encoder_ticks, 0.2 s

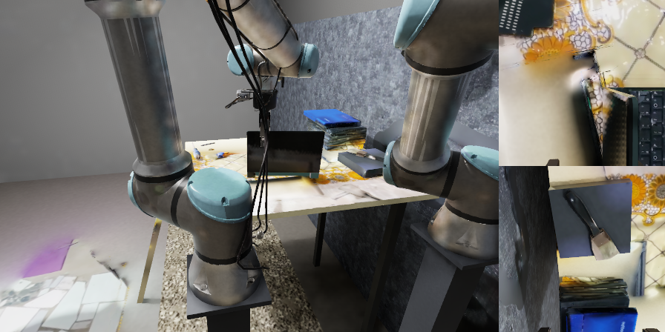R joints 45 -127 110 -96 -70 -40, 377 -361 427, 50 0 -87, 1 100 1, 66. L joints 47 -95 121 -120 -88 60, 411 114 159, 7 -1 -100, 97 -23 7, 50. Camera -443 336 462, 89 -18 -41, -20 -98 0
2556,605,3302,961,1257,1588,66,2583,966,3429,688,1048,2735,50

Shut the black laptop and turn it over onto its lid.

2556,605,3302,961,1257,1588,66,2553,910,3499,638,1068,2706,51
